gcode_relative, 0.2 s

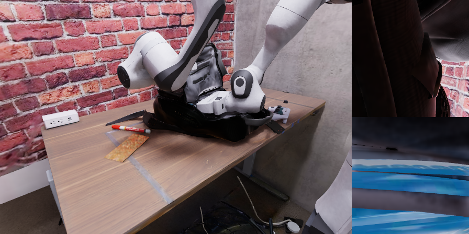R 616 94 101, 96 26 -14, -27 96 -8, 59. L 606 216 270, 20 -98 0, 96 19 -20, 13. Camera 36 715 377, 71 -58 -40, -63 -77 0

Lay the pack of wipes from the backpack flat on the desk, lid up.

T1 G91 G1 X-1.0 Y-1.0 Z0.1 A0.2 B-0.2 C0.1 S52.8
T2 G91 G1 X0.0 Y0.0 Z0.0 A0.0 B0.0 C0.0 S10.5
